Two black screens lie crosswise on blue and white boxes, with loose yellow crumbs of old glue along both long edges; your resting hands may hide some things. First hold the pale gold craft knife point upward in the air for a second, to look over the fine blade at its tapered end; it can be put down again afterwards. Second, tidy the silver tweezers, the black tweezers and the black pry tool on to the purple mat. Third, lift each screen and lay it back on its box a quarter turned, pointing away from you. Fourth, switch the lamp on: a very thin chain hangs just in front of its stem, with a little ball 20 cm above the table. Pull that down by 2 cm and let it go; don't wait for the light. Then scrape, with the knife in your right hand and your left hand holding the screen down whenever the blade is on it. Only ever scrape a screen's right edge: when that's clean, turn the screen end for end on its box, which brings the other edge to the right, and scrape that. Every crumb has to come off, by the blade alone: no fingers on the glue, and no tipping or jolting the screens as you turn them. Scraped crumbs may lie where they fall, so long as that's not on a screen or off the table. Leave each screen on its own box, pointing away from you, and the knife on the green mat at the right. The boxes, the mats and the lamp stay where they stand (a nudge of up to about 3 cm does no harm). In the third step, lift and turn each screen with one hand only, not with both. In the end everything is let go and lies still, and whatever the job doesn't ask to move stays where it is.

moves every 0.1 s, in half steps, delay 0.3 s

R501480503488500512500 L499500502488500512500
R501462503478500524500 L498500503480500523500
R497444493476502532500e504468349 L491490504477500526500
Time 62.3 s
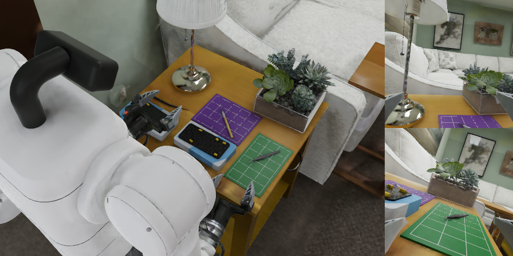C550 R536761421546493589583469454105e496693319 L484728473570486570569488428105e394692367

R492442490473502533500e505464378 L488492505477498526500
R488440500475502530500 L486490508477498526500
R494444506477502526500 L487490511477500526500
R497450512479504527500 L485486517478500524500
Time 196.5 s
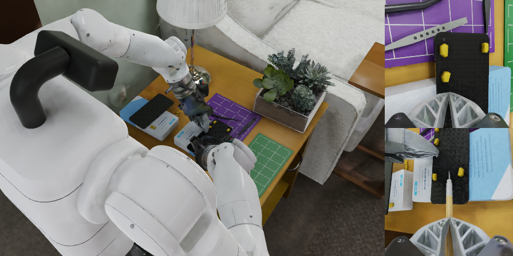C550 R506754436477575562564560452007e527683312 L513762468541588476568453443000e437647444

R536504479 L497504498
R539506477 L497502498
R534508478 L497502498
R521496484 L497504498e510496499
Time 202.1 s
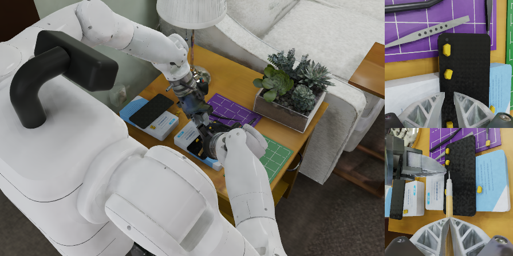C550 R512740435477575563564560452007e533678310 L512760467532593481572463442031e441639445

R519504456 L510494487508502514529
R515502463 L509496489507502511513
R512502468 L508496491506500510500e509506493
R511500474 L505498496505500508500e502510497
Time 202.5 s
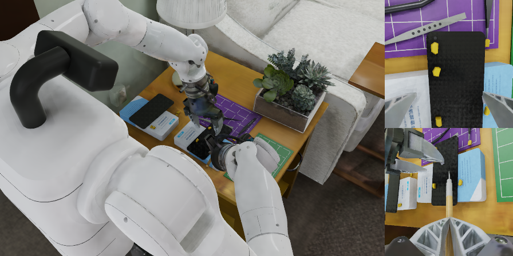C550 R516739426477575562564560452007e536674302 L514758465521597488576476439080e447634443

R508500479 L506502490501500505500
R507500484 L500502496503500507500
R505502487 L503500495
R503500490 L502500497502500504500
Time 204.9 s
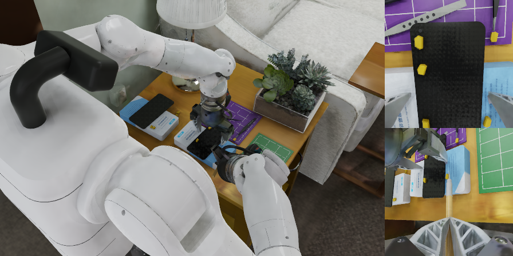C550 R520739418477575562564560452007e538668295 L516763461500600500578500438088e455645435

L497504501
L497506501
L496506500
L497506501
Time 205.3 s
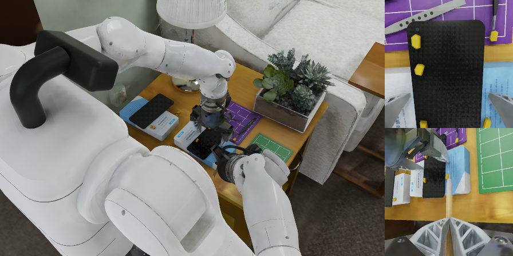C550 R520739418477575562564560452007e538668295 L516763461500600500578500438088e456646434

L500500500
hold
hold
hold
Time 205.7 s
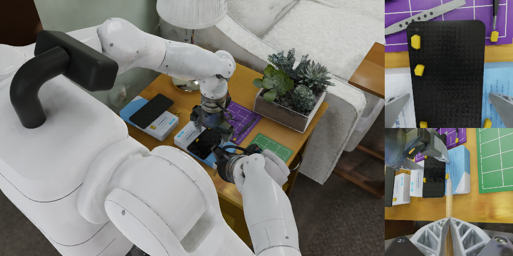C550 R520739418477575562564560452007e538668295 L516763461500600500578500438088e456646434

L498500499500500500494
L497500498500498500494
L496500500500498500489
L497500501500500500489
L499500502500500500489
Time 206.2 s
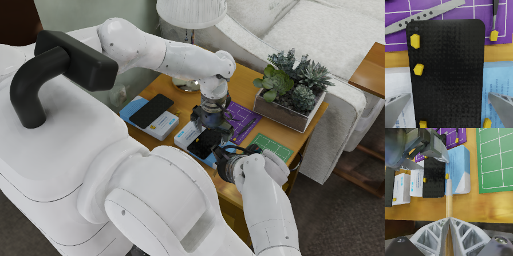C550 R520739418477575562564560452007e538668295 L516763460500600500578500438084e456646434

L501500503500500500490
L501500503500500500494
L500500500500500500494
L500492500500500500494
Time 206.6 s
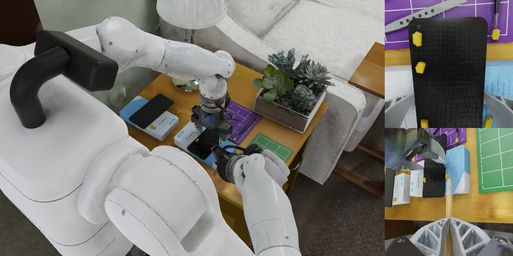C550 R520739418477575562564560452007e538668295 L516763461500600500578500438075e455646435

L500486500500500500504
L494476510
L487472518
L490480517501512498500
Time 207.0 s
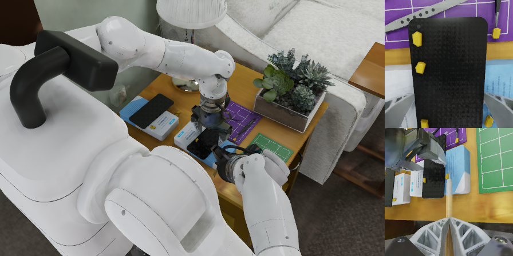C550 R520739418477575562564560452007e538668295 L515763460500600500578500438075e455645435

L500492507501524498500
L501498498500540500500
L502498501500552500500
L502496501500564500500
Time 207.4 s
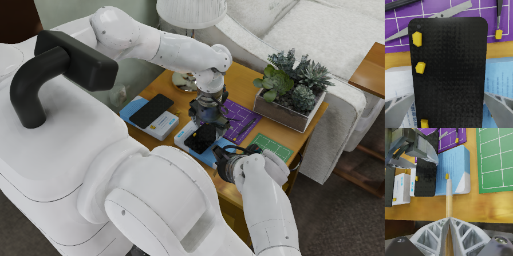C550 R520739418477575562564560452007e538668295 L513759463500600500572500431075e453641438

L501496503500570500500
L498496503501572503500
L500496504502574501500
L500494507502574501500
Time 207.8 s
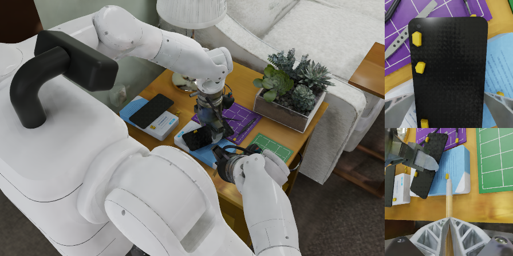C550 R520739418477575562564560452007e538668295 L514760462501600499540499408075e454640437

L498496508502574501500
L500496507503574499500
L500496507503572499500
L500496504502572501500
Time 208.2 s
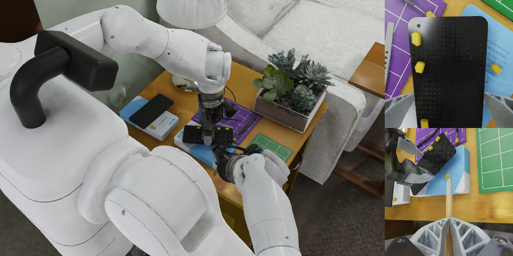C550 R520739418477575562564560452007e538668295 L514760462500600499478499402075e459636435

L500496504502574501500
L500496504502574501500
L501496503502574501500e499496502
L501496503502574501500e496498502
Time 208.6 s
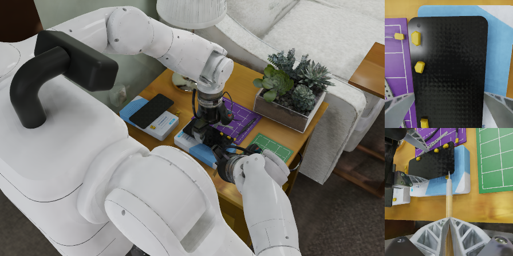C550 R520739418477575562564560452007e538668295 L514760462500600499435500424075e461634433

L504498493497570498500
L501500498498572499500
L501496505502574501500
L502496504502574501500
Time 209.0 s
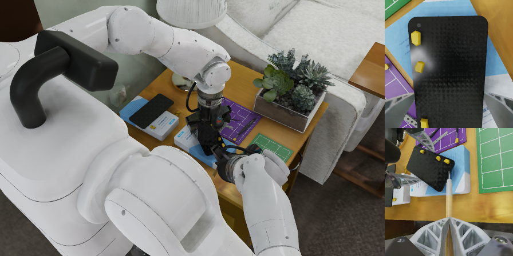C550 R520739418477575562564560452007e538668295 L513760462500600499403500476075e462633433

L505496503501572498500
L502498504501564498500
L499496502502558501500
L501496503502544501500e499498502
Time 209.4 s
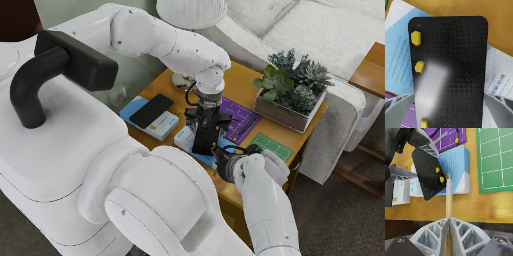C550 R520739418477575562564560452007e538668295 L514760462500600500405500531075e464631431

L503496502500532500500e495502504
L507506497497514498500
L504512498
L503514499
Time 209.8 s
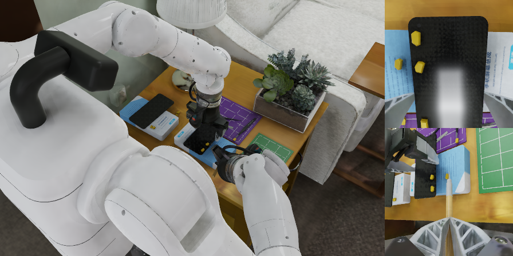C550 R520739418477575562564560452007e538668295 L513759463499600501421499562075e464631430

L503514499
L503514502
L502512501
L503508499
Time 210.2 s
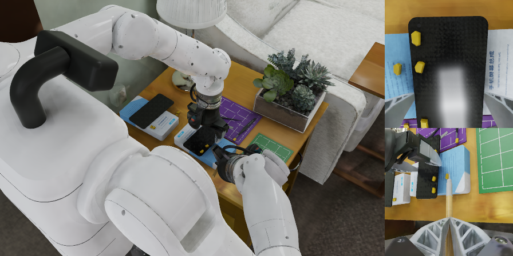C550 R520739418477575562564560452007e538668295 L513762463499600500422500563075e464633430

L503502499
L503500502
hold
hold
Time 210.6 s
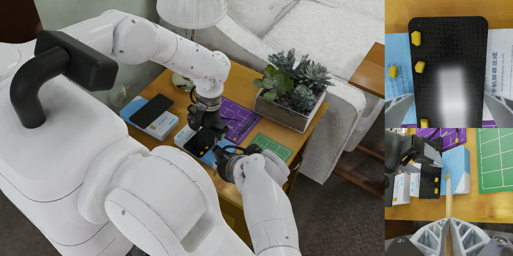C550 R520739418477575562564560452007e538668295 L513763462499600500422500563075e464635430

hold
hold
L503500499500500500514
L503500499500500500514
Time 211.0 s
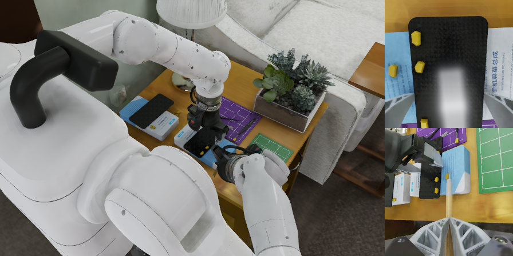C550 R520739418477575562564560452007e538668295 L513763463500600500422500563075e464636430

L500500500500500500510
hold
hold
hold
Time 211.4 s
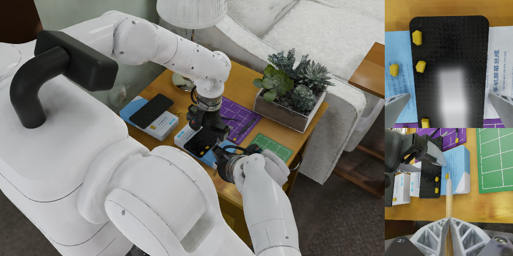C550 R520739418477575562564560452007e538668295 L514763463500600500422500563087e464636430

hold
L500492500
L500484500
L502474504
L503468502
L503478502
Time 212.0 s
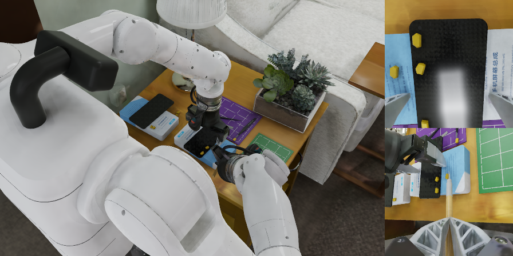C550 R520739418477575562564560452007e538668295 L513763462499600500422500563088e464635430

L506490501
L503498499
L503500499
hold
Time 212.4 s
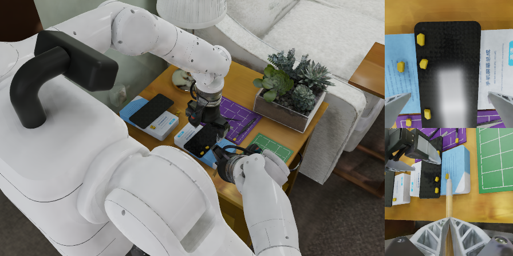C550 R520739418477575562564560452007e538668295 L513758463499600500422500563088e464630431

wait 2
R485502526 L503502511497500493460
R469504552 L500504523493500489460
R471498545 L494504522494500494460
R472494546 L493508519497500498460
R475502546 L498512515496500495460
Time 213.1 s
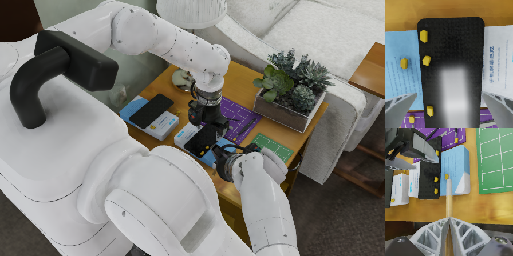C550 R519740420478576561564559451007e537670297 L514758464503600498423504563065e463631432

R469498549 L494514518498500496474
R477498542 L492512514498500499493
R482498531 L495508509
R486498524 L495508509497500498500
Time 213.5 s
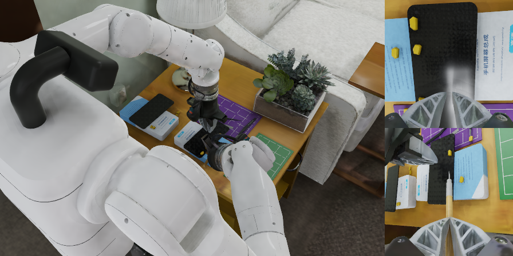C550 R513741430477575562564559451007e534676305 L514760468507600495423509563000e461635433

R488500521 L497508505
R490500520 L494510506
R493500516 L496508502498500499500
R492500514 L496506502
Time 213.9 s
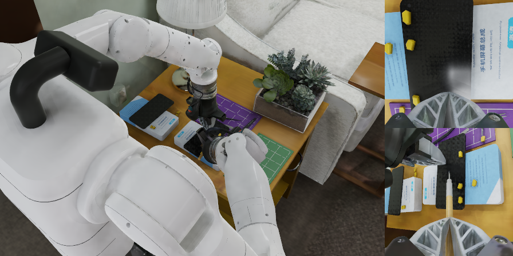C550 R510741434477575562564560452007e533679310 L514761470509599493423511562000e460638433

R493500512 L493506503
R493500512 L496506502498500499500
R494500510 L496506502
R495500509 L493504503
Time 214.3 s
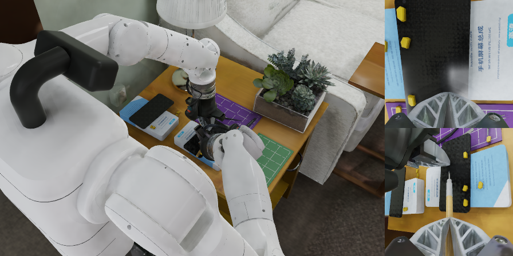C550 R509741437477575562564560452007e532679312 L514762470510599492423512562000e459640433

R497500505 L495504501
L495504501
L493504500
L494504499
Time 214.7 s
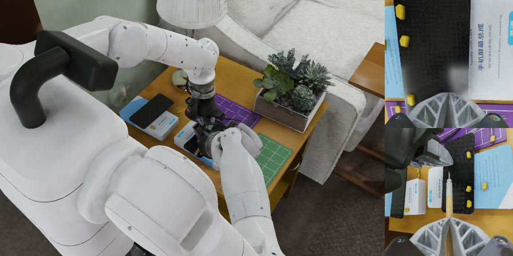C550 R508741438477575562564560452007e531680314 L514763470511599492423514562000e459641433

L494502499
L494502499
L494502499
L496502500
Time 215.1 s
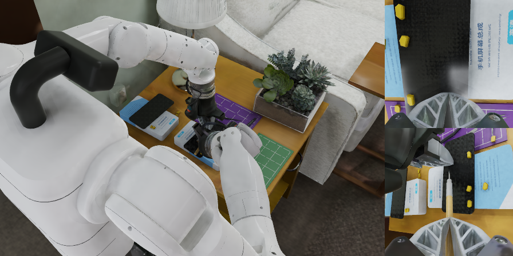C550 R508741438477575562564560452007e531680314 L514763471511599492423514562000e459641433

L496502500
R485520486 L496502500
R469538470 L496502500
R454552456
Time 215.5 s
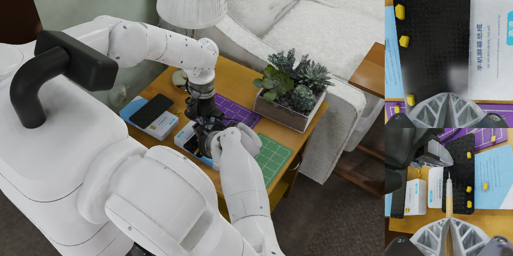C550 R508741438477575562564560452007e531680313 L514763471511599492423514562000e459641433

R455552455
R461544460
R478534475
R492524490
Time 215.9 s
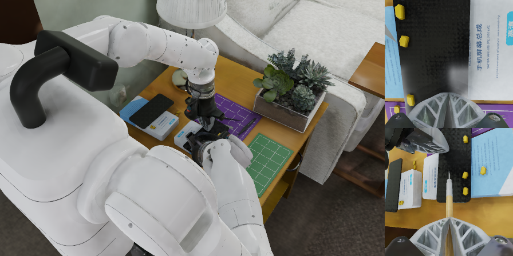C550 R503748434478575563564560452007e529681310 L514763471511599492423514562000e459641433

R506514494
R509506493
R521504489
R531502483
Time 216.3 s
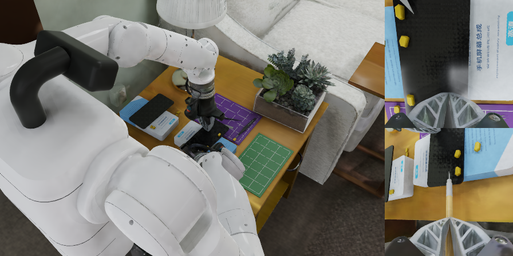C550 R499754430477575562564559452007e527681307 L514763471511599492423514562000e459641433

R535504481
R535506481
R522494487
R509482493
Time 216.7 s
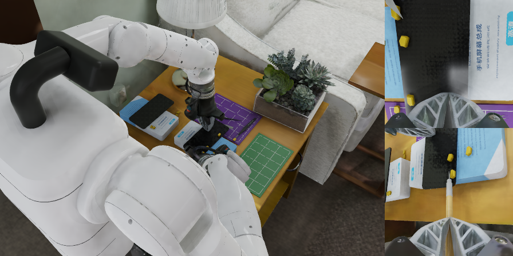C550 R504754428477575562564560452007e529680306 L514763471511599492423514562000e459641433

R493478516
R486484536
R481492552
R479502555
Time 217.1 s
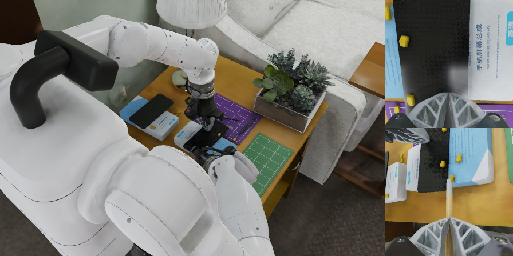C550 R506753427478576562564559451007e530679306 L514763471511599492423514562000e459641433

R487512534
R494514515
R504510498
R509504493
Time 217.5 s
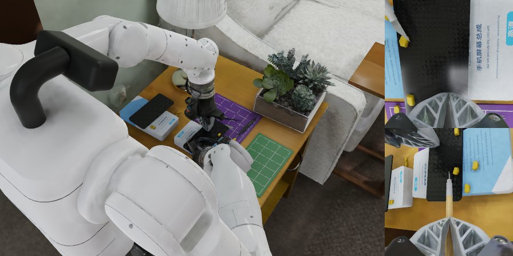C550 R503753436477575562564559452007e529682312 L514763471511599492423514562000e459641433

R522500487
R530500481
R532504477
R529506475
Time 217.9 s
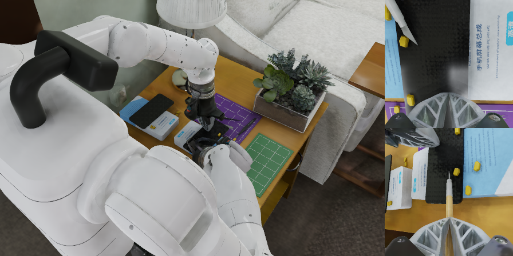C550 R504754436477575562564560452007e529682313 L514763471511599492423514562000e459641433

R519494483
R508482491
R504478528
R508484556
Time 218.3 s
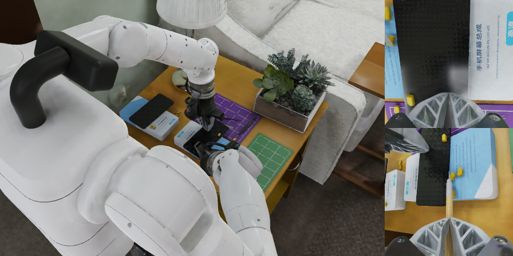C550 R511755432477575562564559451007e531680311 L514763471511599492423514562000e459641433

R509484559
R506492564
R509504568e486512566
R505500561e485510556
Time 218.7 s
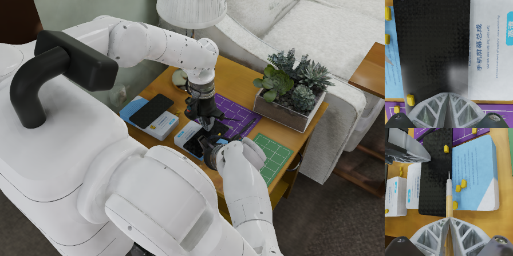C550 R512752437477575562564559451007e531680315 L514763471511599492423514562000e459641433

R500500535
R497510512
R504512498
R510504494
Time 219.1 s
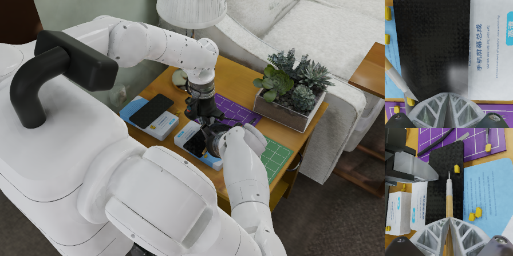C550 R514753449477575562564559452007e529682325 L514763471511599492423514562000e459641433

R525502489
R537500485
R541502482
R538504483
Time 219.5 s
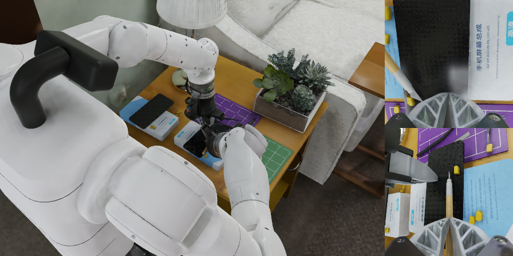C550 R514754448477575562564560452007e529682326 L514763471511599492423514562000e459641433

R525492489
R515480495
R477466491
R456466481
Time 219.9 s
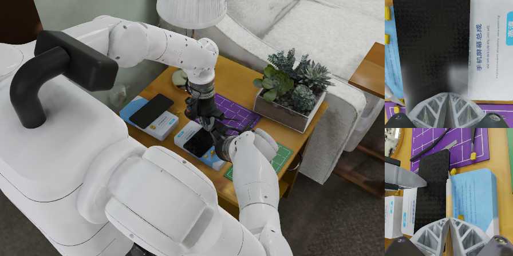C550 R521755445477575562564559451007e532681323 L514763471511599492423514562000e459641433

R447474476
R465486481
R473484486 L498496499
R479480488 L498492499
